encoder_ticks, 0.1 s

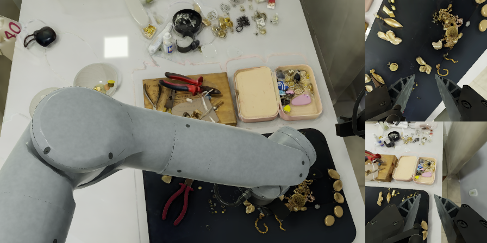R joints -75 6 45 -109 95 24 -9, 406 -394 134, 56 7 -83, 12 -99 -1, 28. L joints 6 -104 26 -79 -152 44 54, 258 -169 55, 0 0 -100, -81 -59 0, 44. Camera 99 -6 830, 43 -4 -90, -8 -100 0
1191,2115,2560,804,3132,2326,1941,28,2118,867,2343,1148,318,2547,2661,44

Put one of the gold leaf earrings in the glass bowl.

1191,2115,2560,804,3132,2326,1941,28,2120,863,2344,1153,319,2549,2660,45
